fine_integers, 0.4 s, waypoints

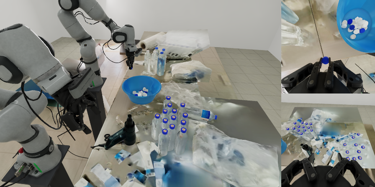R 349 -449 397, 48 -1 -88, -1 -100 1, 90. L 318 468 139, 1 -2 -100, -24 -97 1, 28. Camera 552 -826 816, -9 80 -59, 99 11 0
34913,-44854,39669,30301,-178,7821,8960,31787,46812,13930,31014,-3847,211,2758

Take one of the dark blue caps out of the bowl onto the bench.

34912,-44854,39672,30301,-178,7820,8960,30397,48828,7090,31350,-2444,45,0
